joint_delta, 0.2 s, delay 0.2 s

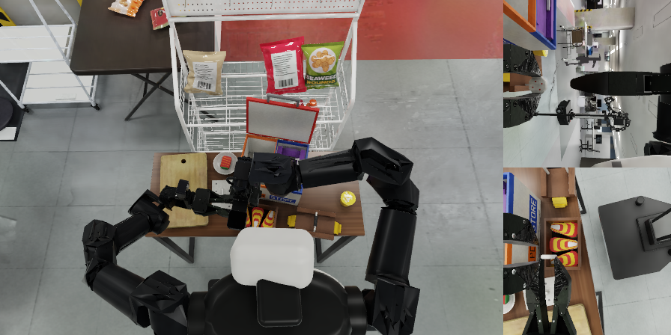R joints -104 -18 98 -114 -6 18 83, 326 60 264, 0 -1 -100, 20 98 -1, 23. L joints -54 55 -97 -82 66 -40 -65, 327 76 204, -21 -98 0, -98 21 -1, 24. Camera 9 43 1347, 38 0 -93, -3 -100 -1

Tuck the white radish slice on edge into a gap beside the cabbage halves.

R515511519511515501483499 L500500499500501501500493
